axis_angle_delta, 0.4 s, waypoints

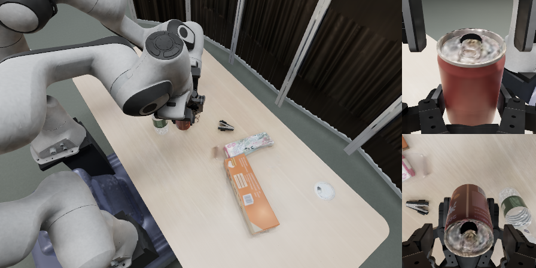R 377 -97 311, 17 20 -97, -77 64 0, 70. L 383 -90 248, -58 -70 -42, -77 64 0, 49. Camera 168 -505 923, 30 43 -86, 83 -56 1

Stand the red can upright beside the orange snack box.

right position: 0.3 0.4 -1.4; gripper: 4.8
left position: 0.0 0.0 0.0; rotation: -0.08 0.93 -0.35 0.1
